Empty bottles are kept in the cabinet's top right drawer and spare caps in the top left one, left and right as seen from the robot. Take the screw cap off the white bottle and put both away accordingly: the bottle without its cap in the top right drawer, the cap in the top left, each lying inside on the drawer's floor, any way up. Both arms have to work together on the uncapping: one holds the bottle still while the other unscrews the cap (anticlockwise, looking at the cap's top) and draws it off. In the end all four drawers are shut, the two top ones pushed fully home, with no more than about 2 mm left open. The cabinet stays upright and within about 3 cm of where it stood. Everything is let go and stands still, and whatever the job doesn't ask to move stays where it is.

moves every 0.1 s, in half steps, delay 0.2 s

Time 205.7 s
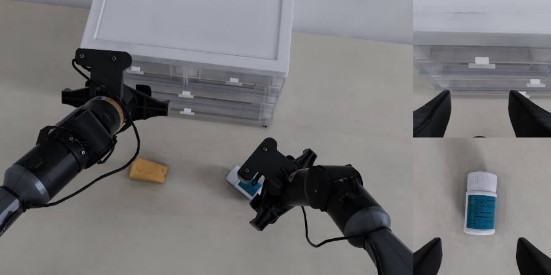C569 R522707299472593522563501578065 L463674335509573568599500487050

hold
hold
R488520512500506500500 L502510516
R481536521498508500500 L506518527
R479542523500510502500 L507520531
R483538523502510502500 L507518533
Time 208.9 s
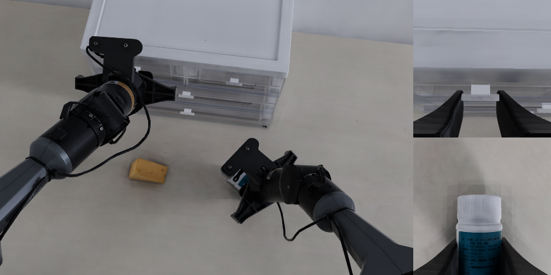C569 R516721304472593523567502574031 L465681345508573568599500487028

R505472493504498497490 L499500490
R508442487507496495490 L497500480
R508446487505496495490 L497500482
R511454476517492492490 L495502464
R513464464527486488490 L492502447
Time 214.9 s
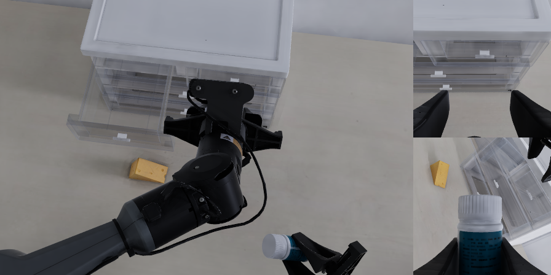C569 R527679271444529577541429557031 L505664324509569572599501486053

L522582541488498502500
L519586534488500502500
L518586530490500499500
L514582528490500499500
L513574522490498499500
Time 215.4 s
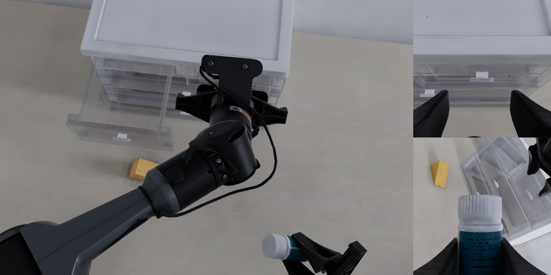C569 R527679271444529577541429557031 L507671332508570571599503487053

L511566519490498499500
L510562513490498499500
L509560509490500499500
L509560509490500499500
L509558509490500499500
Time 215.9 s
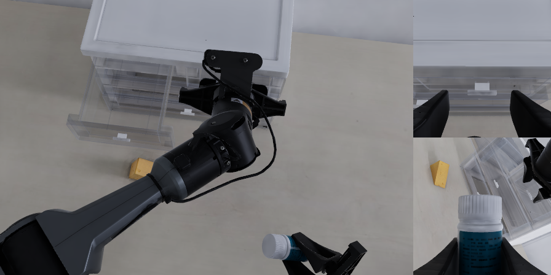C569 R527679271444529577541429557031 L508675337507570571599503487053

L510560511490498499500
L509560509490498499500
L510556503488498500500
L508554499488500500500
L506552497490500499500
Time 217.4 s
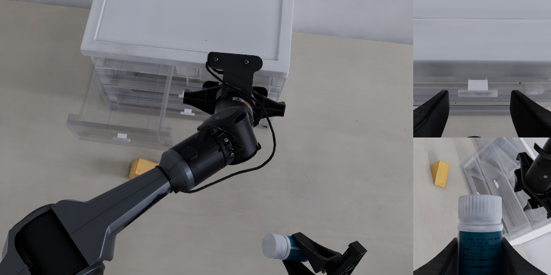C569 R527679271444529577541429557031 L509683339508573568599502487053

L500498500500500500461
L500498500500500500476
L502498500500500500488
L502498500500500500488
L502498500500500500488
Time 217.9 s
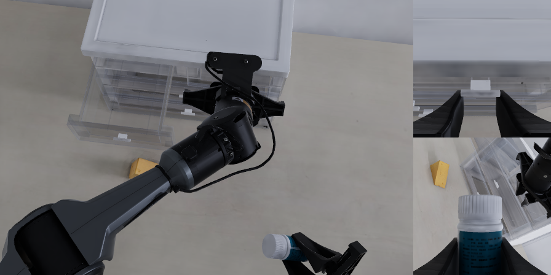C569 R527679271444529577541429557031 L508683339507573568599502487028

L492498485
L481498468
L474500443
L469500426
L473498435
L478498432
L485498425
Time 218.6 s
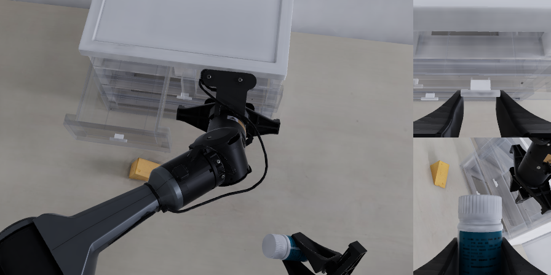C569 R527679271444529577541429557031 L506683328509573567599502485028

L485496425
L490496445
L495494450
L497494452
L497494454
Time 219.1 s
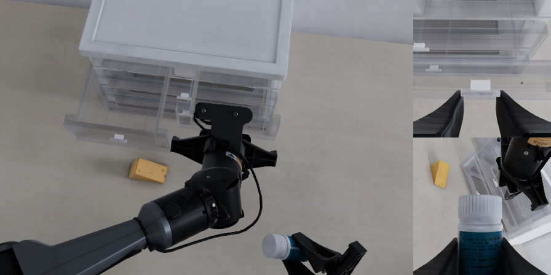C569 R527679271444529577541429557031 L504683317508573568599502486028

L498494458
L497494466
L498494470
L500492472
L500492474
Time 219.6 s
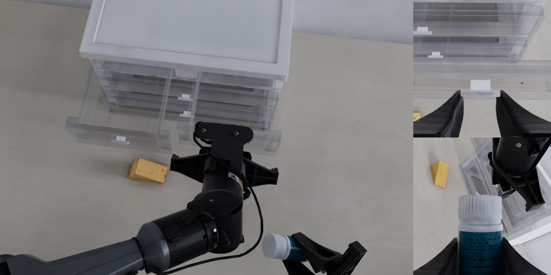C569 R527679271444529577541429557031 L504683310508573568599502487028

L500492474
L499492476
L499492482
L500492488
L501492490
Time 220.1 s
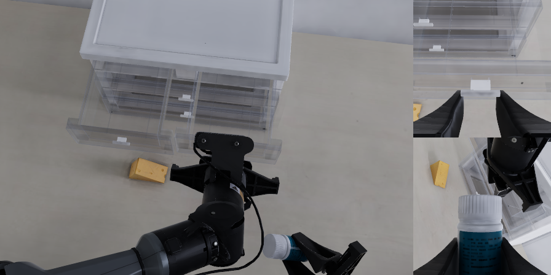C569 R527679271444529577541429557031 L504683306507573568599502487028

L501492492
L499492492
L499492492
L501492494
L500492498
L500494500
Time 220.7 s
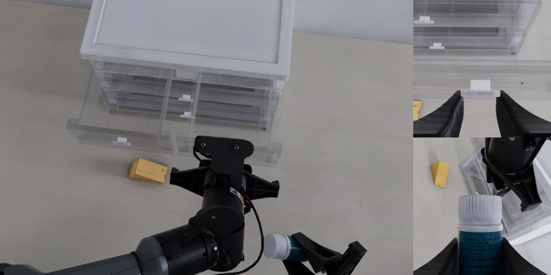C569 R527679271444529577541429557031 L504683305507573568599502488028

L500494502
L500494502
L500494502
L500494502
L500494502
L500496502
L500496502
L500496502
L500496502
L500496502
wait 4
L498496486502500500529
L496494470502500500529
L485490450492508503519
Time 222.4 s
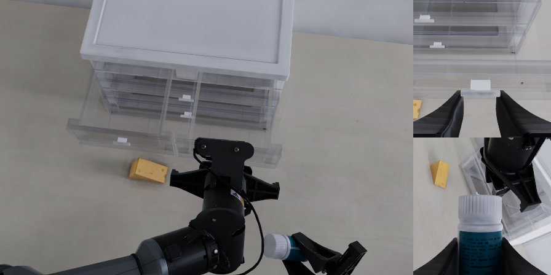C569 R527679271444529577541429557031 L504682305508572568599502487036

L469506436479512509500
L457510439470522514500
L452512448464530515500
R482488505502492502490 L453512454464536513500
R463478511502486502490 L454510460465538509500
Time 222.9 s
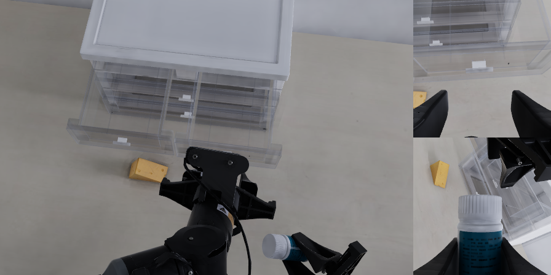C569 R527679271444529577541429557031 L501673295516577562596501474055

R445470514504478501490 L458508460468542503500
R438470515502476502490 L462506459471544498500
R436474515502476502490 L465502456477544491500
R433474514502476502490 L467498456480544489500
R431474514502478500490 L468496458488544484500
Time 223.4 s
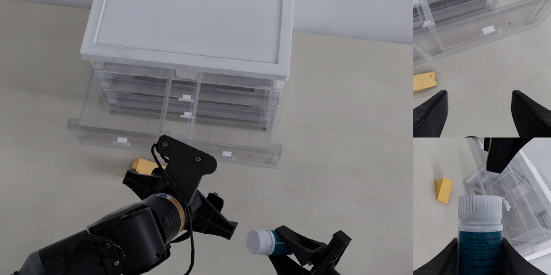C569 R518674273434527570535428561031 L490668288530586542585496447055

R431474514502478500490 L468494458493544479500
R434476516502480500490 L468490460501542476500
R434478518502482500490 L470486462506538473500
R434480516502482500490 L473484466512532470500
R434480516502484500490 L475484467518528469500
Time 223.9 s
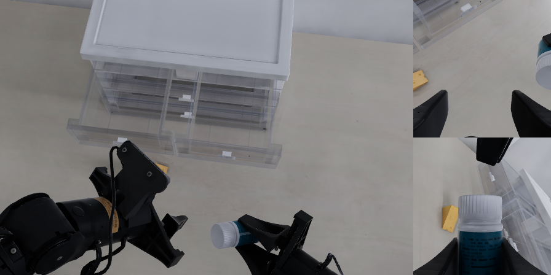C569 R504670276424527559525428565031 L481662279552580529563487423055

R457488510502490500490 L487494482511516476500
R461488510502492500490 L490496487511510480500
R461488510502492500490 L490496489511506480500
R459486512502492500490 L488496490513506480500
R471490508 L495500497508504485500
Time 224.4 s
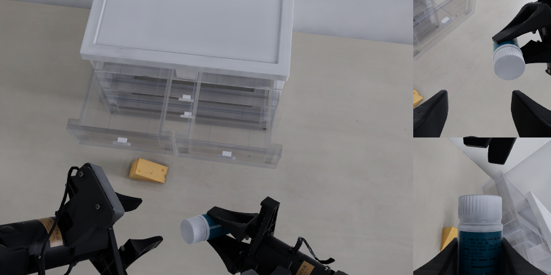C569 R494667277419525552519427565031 L475657274568567530548490413055

R475492508500496500490 L498502498506500487500
R477494507 L498502500504498487500
R477494509500498500490 L496504503504498487500
R479494507500498500490 L496504503503498490500
R481494507502496500490 L498504502503498490500
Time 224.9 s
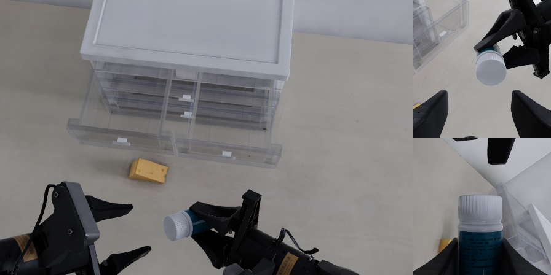C569 R489666278417525549517426565031 L473655271574558533543497410055

R481492507 L498504502503496490500
R481492507 L499504504503496490500
R484494504 L501506506497496490500
R490496503 L503510510493496493500
R495498505 L503512510491496493500
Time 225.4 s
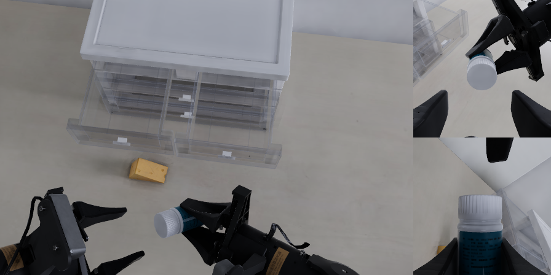C569 R486665279416524548516426565031 L471653270577552536541502409055

R495498505 L505514507489496495500
R495498505 L505514505489496495500
R497498505 L505512503492496497500
R496498503 L503506504493496497500
L501502504
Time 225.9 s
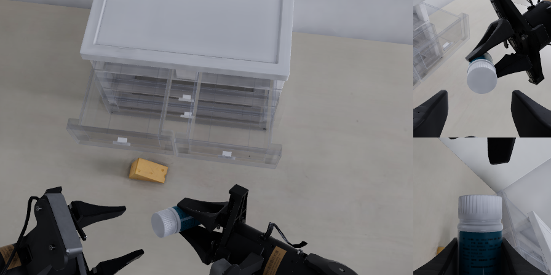C569 R485665279416524548516426565031 L471653270578551536542500409055

L501500504
hold
hold
hold
hold
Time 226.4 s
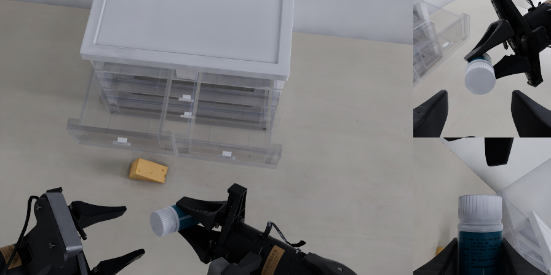C569 R485665280416524548516426565031 L471653271578551537543498410055

hold
L517514506
L532522510
L536526511500502500500
L530524512
L524518511
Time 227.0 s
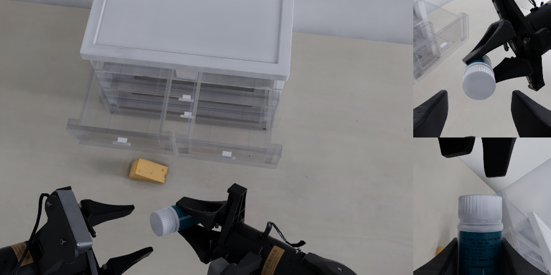C569 R485665280416524548516426565031 L475656272578551536544497410055

L521512507
L517508504
L515506504
L515506504
L515508504
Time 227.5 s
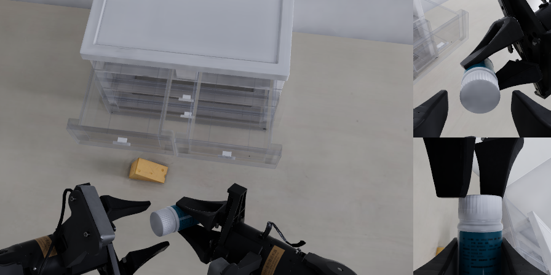C569 R485665280416524548516426565031 L479659274578551536544496410055

L515508504
L510506503
L506502499
L504500497
L501498496
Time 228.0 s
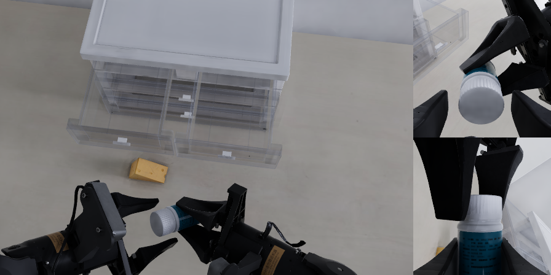C569 R485665280416524548516426565031 L482662275578552536544496410055

L501498496
L502498498
hold
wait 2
L502494498
L500488498
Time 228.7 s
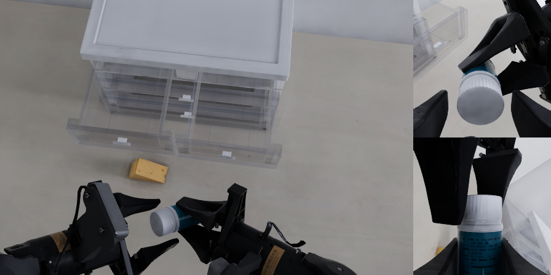C569 R485665280416524548516426565031 L482662275578552535543497410055

L500488498
L500490500
L500492498
L500492498
L500492498
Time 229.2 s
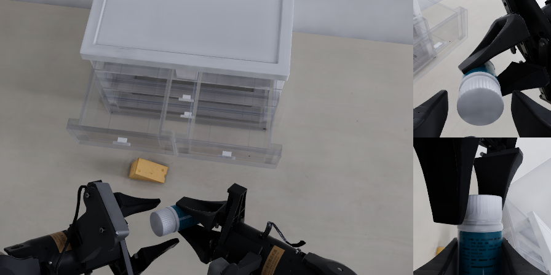C569 R485665280416524548516426565031 L482662275577552536544497410055

L500492498
L500492498
L500494498
hold
hold
hold
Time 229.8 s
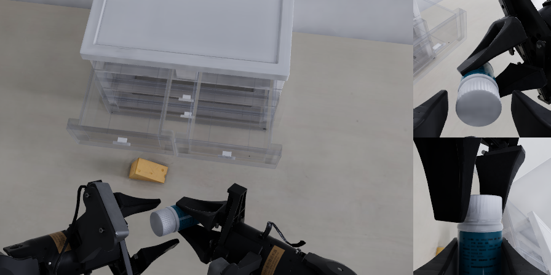C569 R485665280416524548516426565031 L482661275578552535543497410055

hold
L500500500502500500467
L500500500500500500467
L500500500500500500481
L502502498500502500489
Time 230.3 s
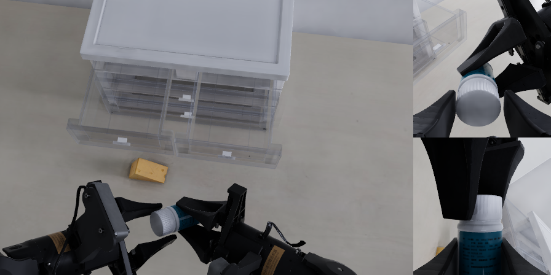C569 R485664280416524548516426565031 L482661275578552536543497410034

L502500498500502500489
L502502498500502500489
L502502498463478483490
L502500498426454466490
L500500498396434452490
L500500498385428446490
L500498498385428446490
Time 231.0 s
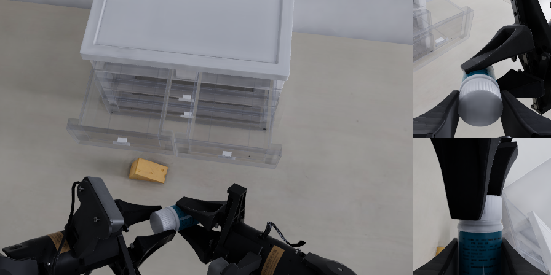C569 R485665280416525548516426565031 L482660275578552536557466425034

L500498498387428447490
L498498498385428448490
L498498498385428448490
L498498498390430449490
L498498498388428449490
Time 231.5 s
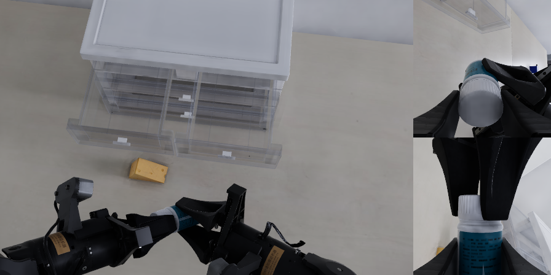C569 R485665280416525548516426565031 L482660275578551536551415511034

L498500498385428448490
R497498496 L500500498385428448490
R497498496 L500500498424454464490
R497498496 L500502498459476482490
R498498498 L500502498487494496490
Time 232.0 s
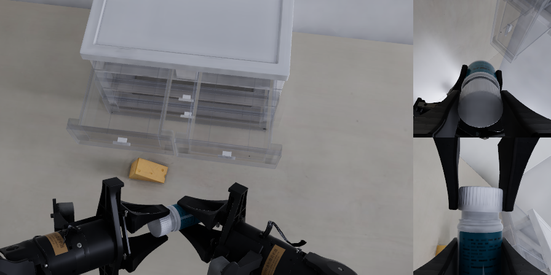C569 R485665280416525549516426565031 L481659275577552537499442582034

L500502498494498499490
hold
hold
L495498497
L491494493
